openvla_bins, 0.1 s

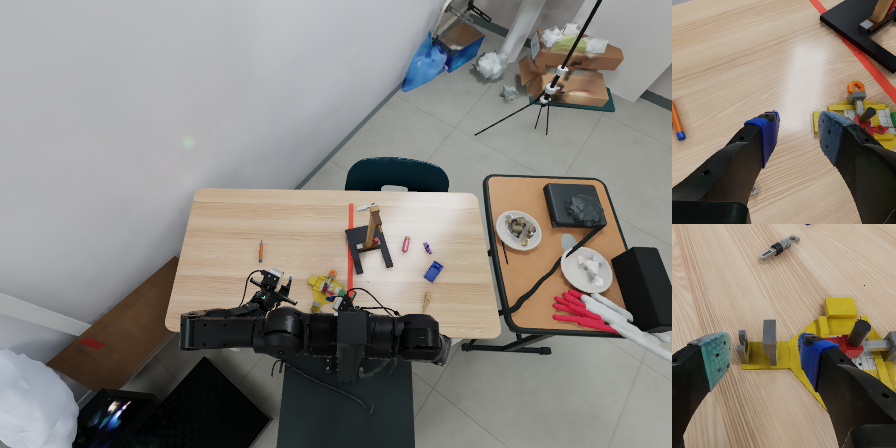R -41 281 1264, -84 -21 50, 45 -79 41, 42. L -163 172 1214, 41 -48 78, 89 42 -21, 25. Camera 1328, 0 -46 -89

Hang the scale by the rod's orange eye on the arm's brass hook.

127 129 130 129 128 127 116 128 128 128 128 128 128 65
